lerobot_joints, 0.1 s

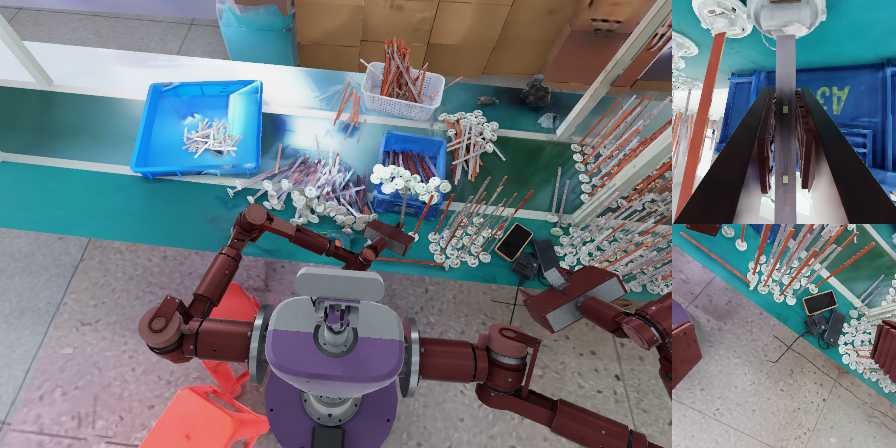R joints 142 31 -61 -117 138 106 4, 183 -473 485, 57 1 -82, 48 -81 33, 92. L joints 0 104 28 -82 -23 56 71, 524 -205 77, 69 -43 -58, 46 88 -11, 9. Camera -160 -2 1329, 47 3 -88, 8 -100 2
{"right_j1.pos": 141.6, "right_j2.pos": 31.3, "right_j3.pos": -61.1, "right_j4.pos": -117.4, "right_j5.pos": 138.3, "right_j6.pos": 105.5, "right_j7.pos": 3.9, "right_grip.pos": 100, "left_j1.pos": 0.1, "left_j2.pos": 104.0, "left_j3.pos": 28.3, "left_j4.pos": -82.3, "left_j5.pos": -23.4, "left_j6.pos": 56.0, "left_j7.pos": 70.7, "left_grip.pos": 10}

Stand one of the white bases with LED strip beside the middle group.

{"right_j1.pos": 141.6, "right_j2.pos": 31.3, "right_j3.pos": -61.1, "right_j4.pos": -117.4, "right_j5.pos": 138.3, "right_j6.pos": 105.5, "right_j7.pos": 3.9, "right_grip.pos": 100, "left_j1.pos": -2.2, "left_j2.pos": 104.6, "left_j3.pos": 32.4, "left_j4.pos": -80.9, "left_j5.pos": -22.3, "left_j6.pos": 53.1, "left_j7.pos": 72.4, "left_grip.pos": 0}
